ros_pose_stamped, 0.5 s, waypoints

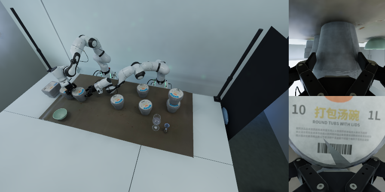R 568 -506 87, -1 25 -97, 100 4 1, 88. L 535 -398 80, 39 -81 -44, 90 43 -1, 88. Camera 1379 522 1171, -66 -16 -74, -24 97 0
right_pose: {position: {x: 0.5682, y: -0.5063, z: 0.0867}, orientation: {x: -0.685, y: -0.717, z: -0.090, w: 0.090}}
right_gripper: {position: 0.0876}
left_pose: {position: {x: 0.5354, y: -0.3984, z: 0.0802}, orientation: {x: 0.450, y: 0.720, z: -0.283, w: 0.446}}
left_gripper: {position: 0.0876}

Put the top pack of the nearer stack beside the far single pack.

right_pose: {position: {x: 0.5649, y: -0.5050, z: 0.0854}, orientation: {x: -0.683, y: -0.718, z: -0.091, w: 0.096}}
left_pose: {position: {x: 0.5405, y: -0.3927, z: 0.0753}, orientation: {x: 0.447, y: 0.722, z: -0.280, w: 0.448}}
